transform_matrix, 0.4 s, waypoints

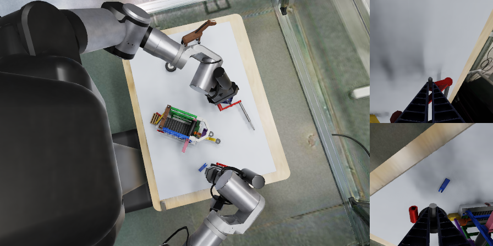R 318 -111 88, -8 13 -99, -85 51 13, 13. L 451 152 47, 38 -14 -92, 92 19 35, 8. Camera 211 -50 995, 4 16 -99, 97 -24 0
right matrix: -0.525 -0.847 -0.080 0.318 -0.849 0.514 0.127 -0.111 -0.066 0.135 -0.989 0.088; gripper: 0.013
left matrix: -0.122 0.918 0.376 0.451 0.972 0.187 -0.143 0.152 -0.202 0.348 -0.915 0.047; gripper: 0.008

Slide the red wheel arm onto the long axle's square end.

right matrix: -0.004 -0.994 0.108 0.272 -0.991 0.018 0.129 -0.102 -0.131 -0.107 -0.986 0.141; gripper: 0.000
left matrix: 0.081 0.943 0.323 0.443 0.994 -0.051 -0.099 0.202 -0.077 0.329 -0.941 0.074; gripper: 0.000
